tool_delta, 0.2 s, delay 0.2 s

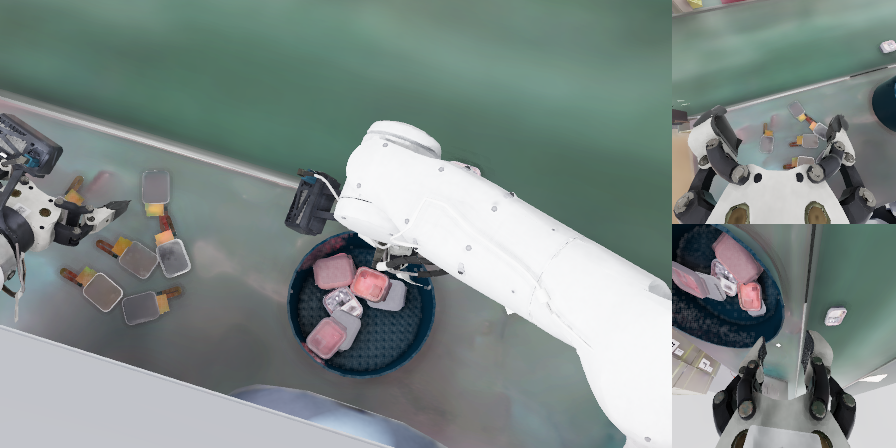R 84 1121 199, 13 99 -3, 34 -1 94, 51. L -292 1075 266, 43 59 68, 85 0 -53, 120. Camera 1225, 0 98 19, 100 0 0

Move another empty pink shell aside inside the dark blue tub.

R521443512500499500499
